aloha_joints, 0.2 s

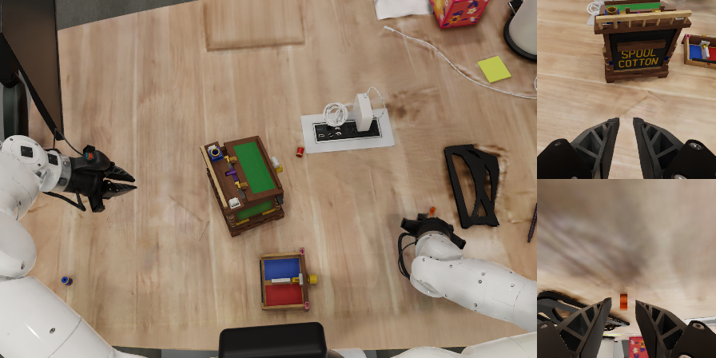R joints -1 -9 -47 -114 -72 16 45, 388 -420 31, 63 -32 -71, 45 89 1, 24. L joints 139 55 -82 -76 -99 -29 -59, 458 291 190, 13 -63 -76, -98 -20 0, 15. Camera 16 -1 1169, 40 -2 -91, -7 -100 -1
[2.431, 0.966, -1.433, -1.325, -1.732, -0.503, -1.028, 0.18, -0.012, -0.164, -0.825, -1.983, -1.259, 0.287, 0.780, 0.30]

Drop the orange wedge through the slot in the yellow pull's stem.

[2.431, 0.966, -1.433, -1.325, -1.732, -0.503, -1.028, 0.18, -0.041, -0.230, -0.825, -1.907, -1.220, 0.315, 0.741, 0.30]
